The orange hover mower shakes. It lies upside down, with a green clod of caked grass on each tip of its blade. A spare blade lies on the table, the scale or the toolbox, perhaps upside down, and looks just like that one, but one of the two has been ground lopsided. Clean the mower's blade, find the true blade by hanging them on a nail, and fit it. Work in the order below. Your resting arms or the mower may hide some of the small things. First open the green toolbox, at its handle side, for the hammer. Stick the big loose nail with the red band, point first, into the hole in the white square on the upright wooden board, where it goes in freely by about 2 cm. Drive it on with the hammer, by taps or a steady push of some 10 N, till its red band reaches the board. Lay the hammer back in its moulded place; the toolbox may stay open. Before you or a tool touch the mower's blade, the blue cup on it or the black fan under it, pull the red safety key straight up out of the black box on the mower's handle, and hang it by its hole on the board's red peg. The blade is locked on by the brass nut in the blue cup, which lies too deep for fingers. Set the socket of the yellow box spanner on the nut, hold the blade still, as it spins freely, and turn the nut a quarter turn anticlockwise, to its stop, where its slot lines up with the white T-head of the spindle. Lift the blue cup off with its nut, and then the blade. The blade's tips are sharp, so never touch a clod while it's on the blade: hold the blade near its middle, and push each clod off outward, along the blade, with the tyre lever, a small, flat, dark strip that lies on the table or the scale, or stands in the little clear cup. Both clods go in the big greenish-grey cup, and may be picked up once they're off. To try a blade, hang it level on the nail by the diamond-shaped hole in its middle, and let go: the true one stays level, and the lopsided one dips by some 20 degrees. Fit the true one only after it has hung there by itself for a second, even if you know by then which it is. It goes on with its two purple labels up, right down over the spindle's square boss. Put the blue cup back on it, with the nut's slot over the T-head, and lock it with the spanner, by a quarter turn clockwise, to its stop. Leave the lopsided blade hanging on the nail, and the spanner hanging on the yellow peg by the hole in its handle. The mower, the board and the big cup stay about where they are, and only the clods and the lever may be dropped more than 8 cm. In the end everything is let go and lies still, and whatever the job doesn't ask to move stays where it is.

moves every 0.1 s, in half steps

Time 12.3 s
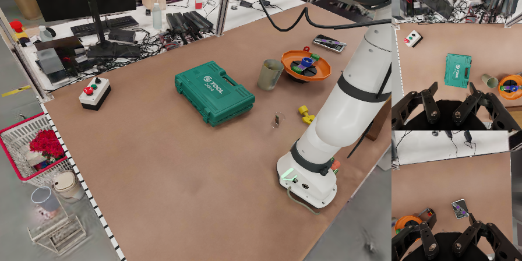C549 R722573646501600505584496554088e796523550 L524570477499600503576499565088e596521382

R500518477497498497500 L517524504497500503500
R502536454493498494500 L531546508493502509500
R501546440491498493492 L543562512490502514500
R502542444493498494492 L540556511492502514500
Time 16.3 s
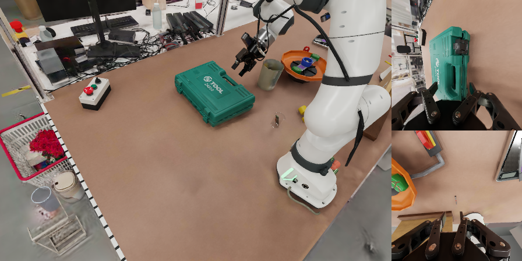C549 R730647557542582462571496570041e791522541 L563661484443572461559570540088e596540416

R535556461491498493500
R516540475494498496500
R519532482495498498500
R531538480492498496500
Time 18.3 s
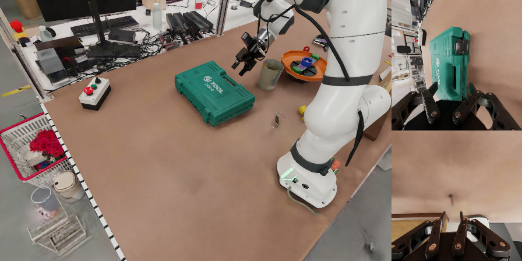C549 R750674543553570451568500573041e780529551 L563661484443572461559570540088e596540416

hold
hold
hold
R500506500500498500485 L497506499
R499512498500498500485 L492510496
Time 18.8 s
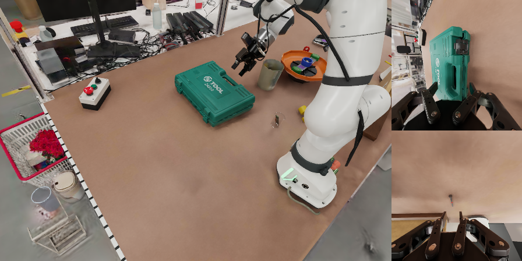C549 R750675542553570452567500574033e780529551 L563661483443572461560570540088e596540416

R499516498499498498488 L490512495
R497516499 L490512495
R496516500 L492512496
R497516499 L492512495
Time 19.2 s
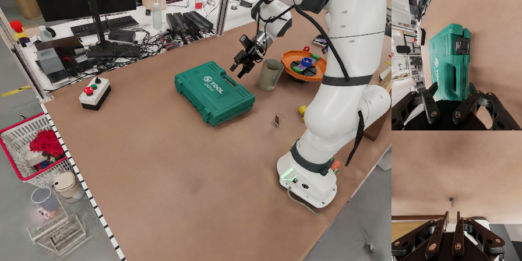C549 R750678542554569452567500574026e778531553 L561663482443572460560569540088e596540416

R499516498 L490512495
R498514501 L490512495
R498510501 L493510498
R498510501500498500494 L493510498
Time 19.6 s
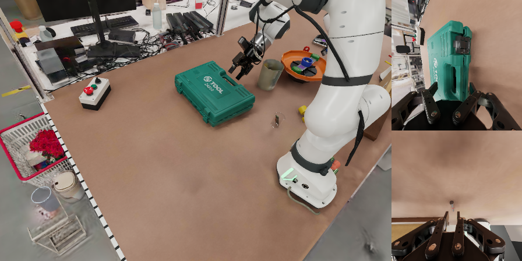C549 R750680542554569452567500574025e776532554 L560665481443572460560569540088e595541416

R500510500500498500494 L491510499
R497510499 L490512495
R498510501 L490514495
R498510501 L490514495
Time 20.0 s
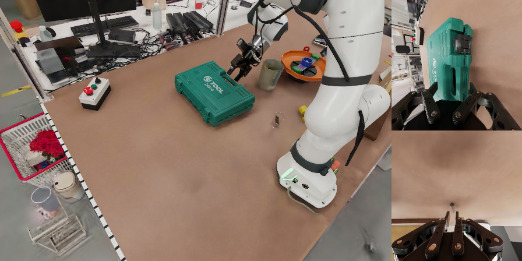C549 R750682541554569452566500575020e775533554 L558667480443572460560569540088e594541416

R500510500 L490512497
R498510501 L490512497
R498506501 L495508498
R498506501 L498504501
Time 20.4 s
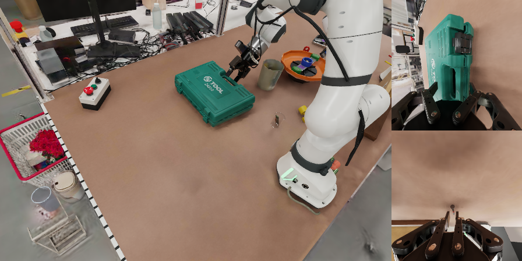C549 R750683541554569452566500575020e774534555 L557669479443572460560569540088e594541416

R501508502
R501510502
R501510502
R498506501
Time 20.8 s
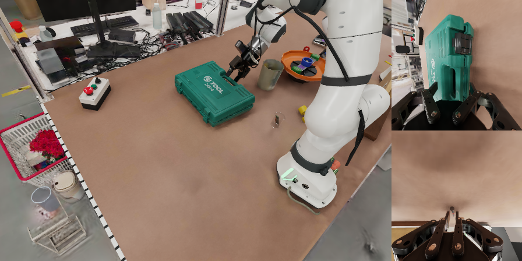C549 R750685541554569452566500575020e773535556 L557669479443572461560569540088e594541416

R498504501
R499504503
R499506503
R499506503
R500506500
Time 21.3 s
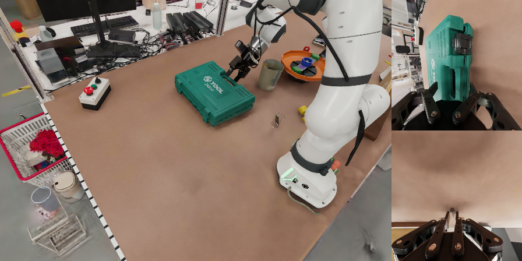C549 R750685541554569452566500575020e773535556 L557669479443572461559570540088e593542416

R501506502
R501506502
R499508503
R500500500
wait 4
R501498502 L491502493
L480502486
L480480486502500495500
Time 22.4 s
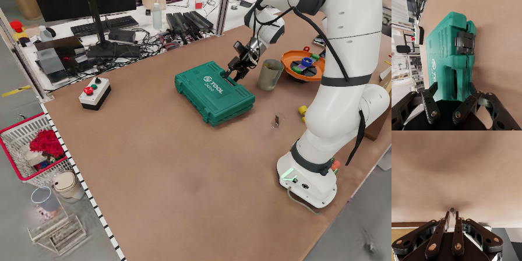C549 R750685541554569452566500575020e773535556 L554669478443572460559570540088e593541415

L488456492507500491500
R500500500500500500480 L492430490510500488500
R500500500500500500480 L484422487508500488500
R500500500500500500484 L487444488507500489500
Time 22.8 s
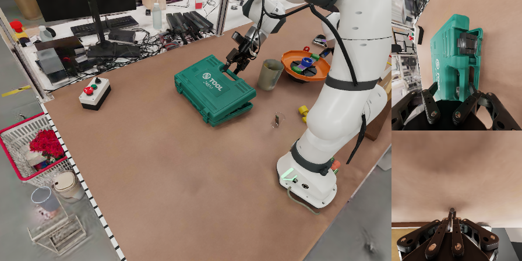C549 R750685541554569452566500575005e773535556 L552657476449579465565562545088e594532405

R500500500500500500494 L482448485507500489500
L478444482508500488500
L470428477510500486500
L476446481505502492500
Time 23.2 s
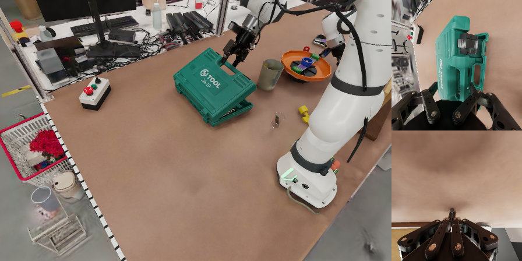C549 R750685541554569452566500575004e773535556 L548645474456585470570553548089e597526395

L478460482505500492495
L475458479507500489495
L462436472510500486500
L464448473507500491500
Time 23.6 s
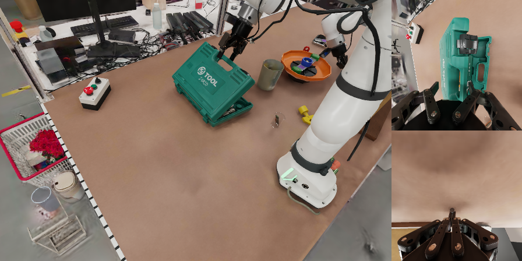C549 R750685541554569452566500575004e774535555 L543635470463589474573545551084e601521386

R500472500 L461452470510500488492
R500446500 L449440461512500481492
R500440500 L432428449514500480484
R499456498 L435448452511500485491
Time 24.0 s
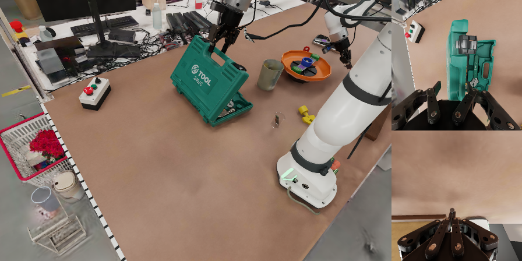C549 R750676541554570453566499575004e778530551 L532623462474595482578531554070e605518377

R501472497 L459474470510502486493
R499478498 L471482481507502491500
R499486498 L459474470507500491493
L457476469508500488493
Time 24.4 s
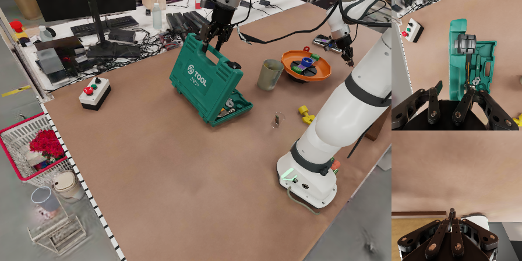C549 R750672541554569453566499575004e781528549 L524619457482597487580522555065e605518374

R499504498 L447474462511500485493
L442478458511500483495
L450488463512502481500
L455492472511502483500
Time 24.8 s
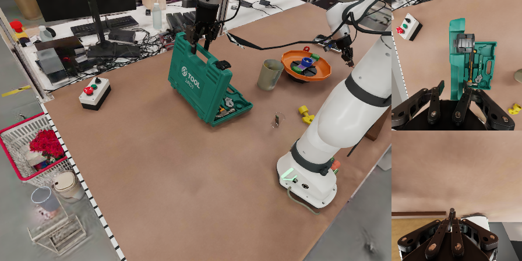C549 R750673541554569452566500575004e780528550 L513615449494600495582508557057e601518373

L450500469511500485500
L450506469513500484500
L455506472511500485500
L455512472510500486500
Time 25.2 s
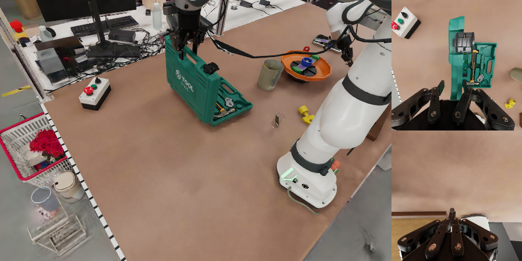C549 R750673541554569452566500575004e780528550 L503617442504600502582495557057e595520374

L456516474511502485500
L456516474510502488500
L458520473510500488500
L464520477508500486500
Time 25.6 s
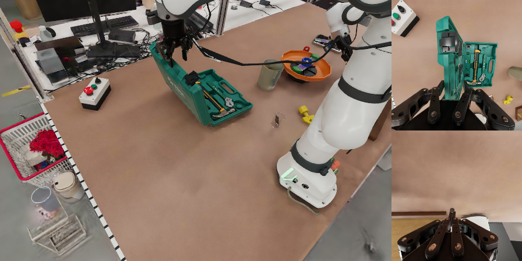C549 R750673541554569452566500575004e780528550 L494621435513599508581484556057e587522375

L462522478510500488500
L459528475510500488507
L464530479510500488507
L465530481508500488505
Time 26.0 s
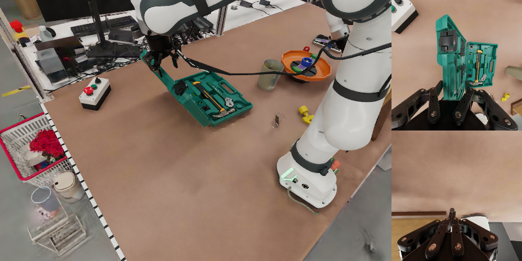C549 R750673541554569452566500575004e780528550 L485628429521597515579474555065e577527376

L462536478508502488505
L467536480510502486506
L468538482511500485506
L465544481510500488506
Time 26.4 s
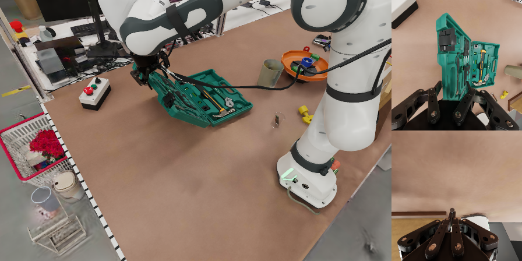C549 R750673541554569452566500575004e780528550 L477637424530593520577464553071e565535377

L473544485510500486506
L474546486510500486505
L473552485511500485505
L478554487511500485505
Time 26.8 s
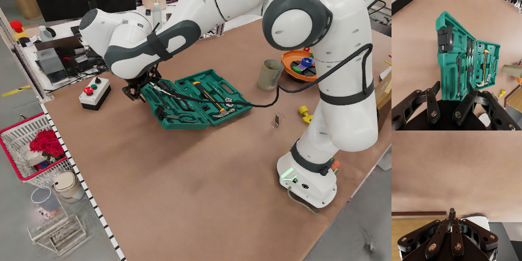C549 R750673541554569452566500575004e780528550 L471649420539588527572453550079e553545376

L482548492510500486500
L482548492510502488500
L485550493511502485500
L488538496508500488500
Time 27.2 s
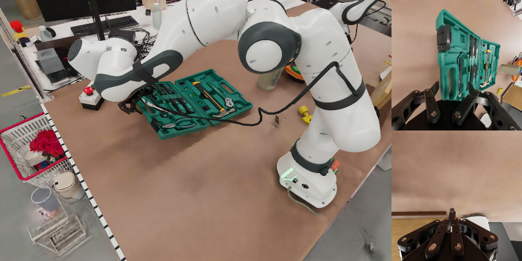C549 R750673541554569452566500575004e780528550 L467662417547582532567443547082e544558375

L493538498507500489500
L496532501507500491500
L497524503506500493500
L499526503506500493506
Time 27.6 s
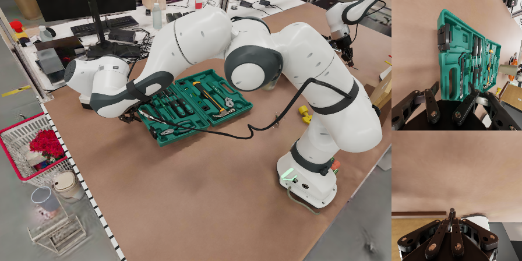C549 R750673541554569452566500575004e780528550 L466671416551578536564437545082e538569373

L500516504504502494506
L499518503505502492505
L494518500505500496500
L496508501505500496500
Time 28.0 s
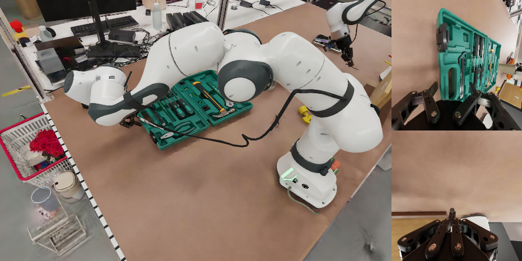C549 R750673541554569452566500575004e780528550 L466676416555575537561434542088e536576372

L500500504
L500504504503500497500
L500508504
L500506504503500497500
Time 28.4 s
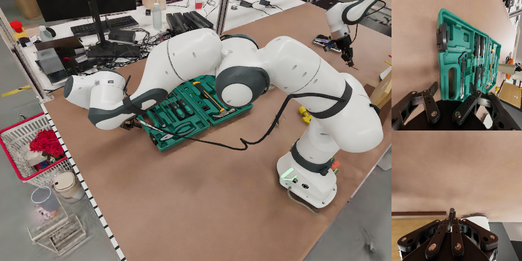C549 R750673541554569452566500575004e780528550 L466679416556573538560432542088e535579372

L500504504503500497500
L500498504
L500498504
L500498504
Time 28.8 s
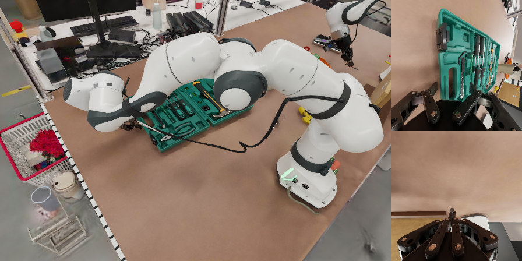C549 R750673541554569452566500575004e780528550 L466679416557572539559431541088e534582372

L500498504
L500498504
L500498504
L500498504
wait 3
R486484480 L487490494
R472468459 L475482484
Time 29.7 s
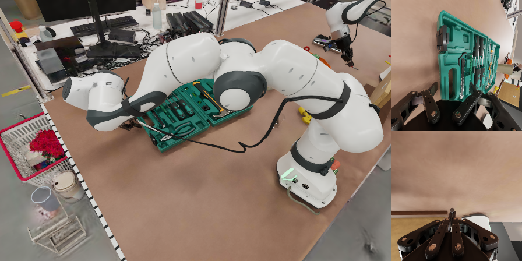C549 R748671539554569452567501575004e781528549 L464678416557572539560431541088e534583371

R457446435 L465460475
R451438426499500498496 L465450468
R448436423 L492446490496500506488
R469466458 L512464504494500507488
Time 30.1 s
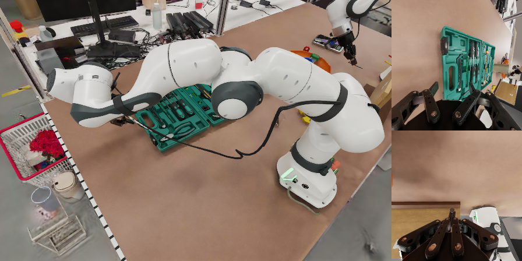C549 R738659524554569452566501575004e782525542 L460668414556573539560432541081e534584370

R471464457 L539456519489500511490
R463454441 L553442527487500516486
R444432418501502497496 L564434534486500520487
R454444428 L566452533487500518479
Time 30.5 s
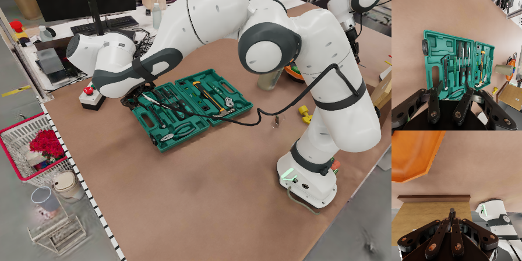C549 R729649511555568451567500575004e783524537 L471654422547582533567442546063e546555375

R470462447 L554472525490500512488
R474470454 L544482520492500512489
R480478465 L526488512495500508500
R481478460 L534486517493500509494
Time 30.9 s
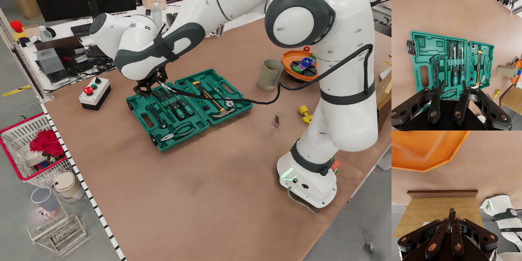C549 R724643502555568451567500574004e783524535 L479649427542586529571449549052e557541377

R481478454 L539492519491500510494
R475470439497500499496 L552490532490500514494
R485478459 L537488520493500511500
R486484463 L533500513493500509500
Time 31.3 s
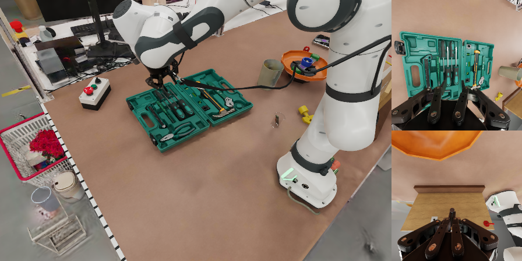C549 R720638492555567450567501574004e782525533 L488647433535590525574457551046e567533379

R484484452 L537508518491500510500
R480476429 L554504537490500514500
R487484454 L538500522493500511500
R490490461 L533506513495500508500
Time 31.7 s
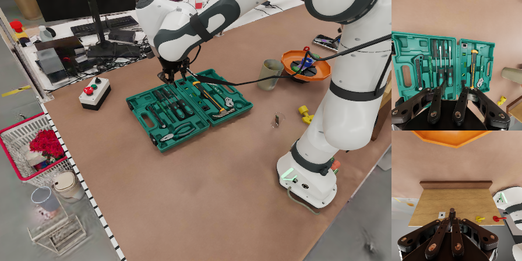C549 R717634481555567450567501574004e780525532 L498647440529593520577464553046e575529380

R488490451499504498496 L537512520493500509500
R485484426 L557512538490500514500
R491490454 L536504521493500511500
R495494474 L528514511493500509500
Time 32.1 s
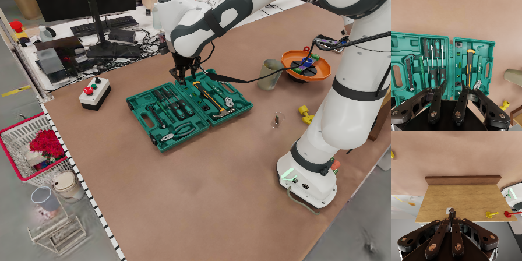C549 R715631470555567449568500574004e778526530 L507648446523596516579472555046e581526381

R494496479 L532522518491500510500
R492492460 L555528539490502514500
R494496472 L553530538491500516500
R498500494 L541534523490500514500
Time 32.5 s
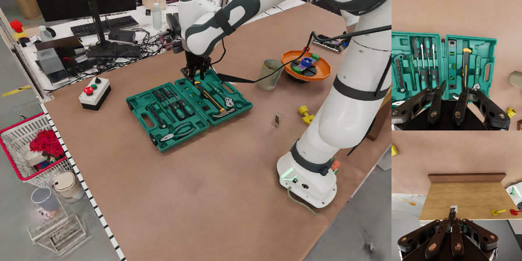C549 R714630465555567449568500574004e777526529 L517654453515598510581482556046e585525383

R500502506 L540540526490500514500
L524524519495500508500
L518526513495500508500
L514530510495500508500
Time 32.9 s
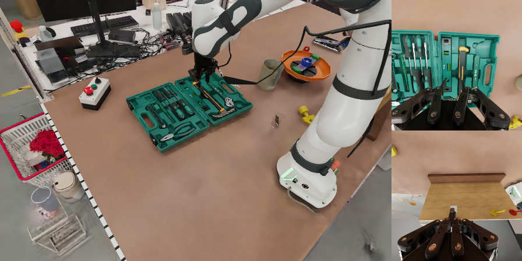C549 R714630466555566449568500574004e777526530 L523660457509599505582490557046e586525385

L524538519493502511500
L522530518495502508500
L507518506496500508500
L504514505498500505500
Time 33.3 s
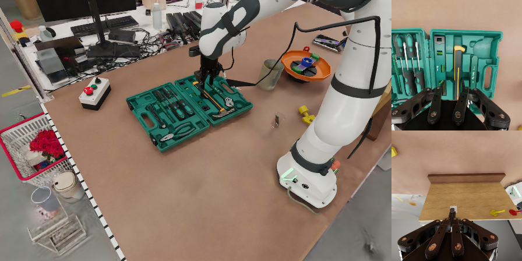C549 R714630466555567449568500573004e777526530 L528665460504600502582496557046e586526389

L506516504
L504516505498502505500
L500512504
L504512505
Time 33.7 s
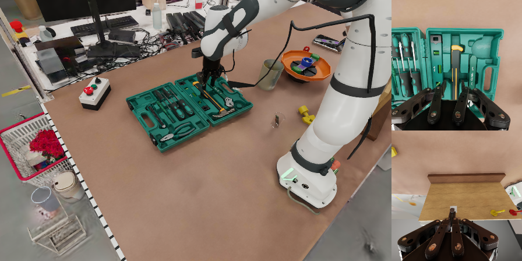C549 R714630466555567449568500573004e777526530 L530668462502600501582498557046e586527390

L501512504497500503500
L501514504
L499508503
L496502500
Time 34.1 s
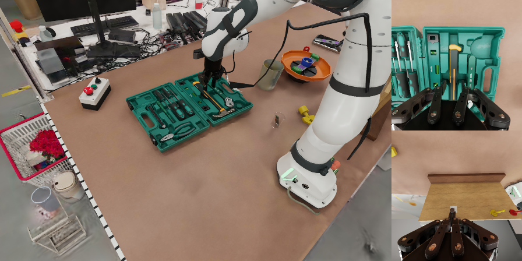C549 R714630466555567449568500573004e777526530 L531669463501600500582499557046e585528392

L492500496
hold
hold
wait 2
R499518498
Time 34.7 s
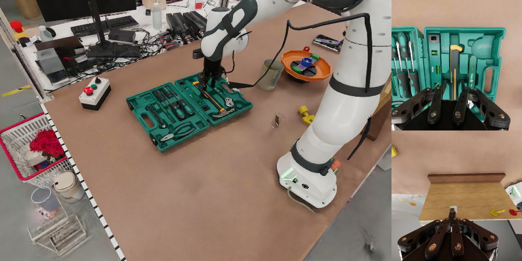C549 R714630466555567449568500573004e777526530 L531669462500600500582500557046e585528392

R500532496
R500530496
R501524497
R499516498
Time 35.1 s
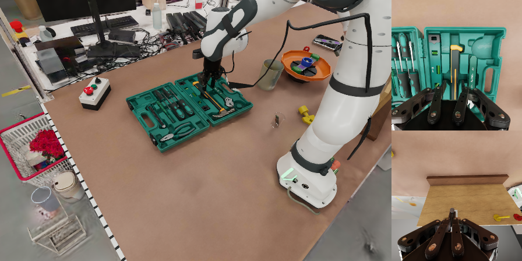C549 R714636465554567449568500573004e775528530 L530669462500600500582500557046e585528392

R501522497
R501520497
R500512500
R503508497
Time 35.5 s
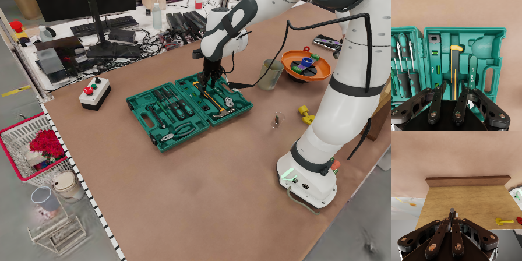C549 R715639464555567449568500573004e774528530 L530669462500600500582500557046e585528392

R506508493
R509510490
R506506493
R501502497
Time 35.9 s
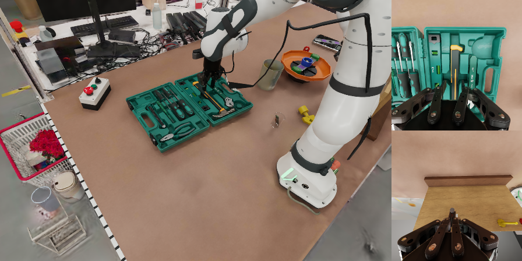C549 R716640463555567449568500573004e774528530 L530669462500600500582500557046e585528392

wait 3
R505498496
R507496491
R510498492
R510500492
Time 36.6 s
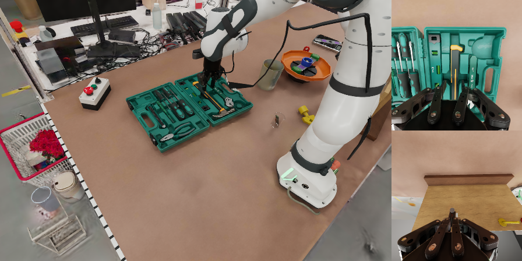C549 R717640461555567449568500573004e775528529 L530669462500600500582500557046e585528392

R512500491
R507500491
R507500491
R510500492
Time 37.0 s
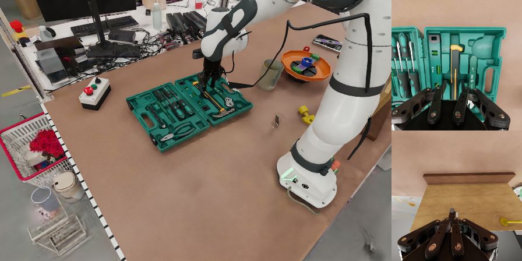C549 R719640460555567449568500573004e776527529 L530669462500600500582500557046e585528392

R508500493
R500500500
R500500500
hold
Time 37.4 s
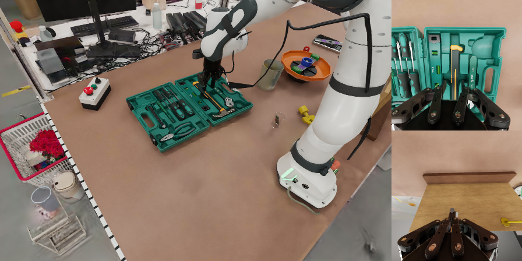C549 R719640459554567449568500573004e776527528 L530669462500600500582500557046e585528392

hold
hold
R505500496
R508500493
R510500492
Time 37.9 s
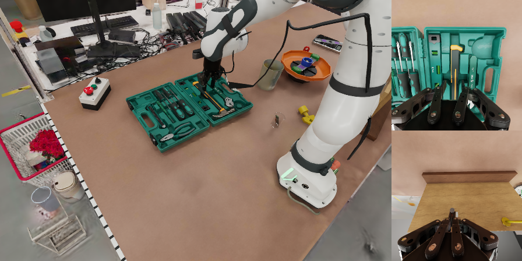C549 R720640458555566449568500574004e776527528 L530669462500600500582500557046e585528392

R508500493
R505500496
hold
hold
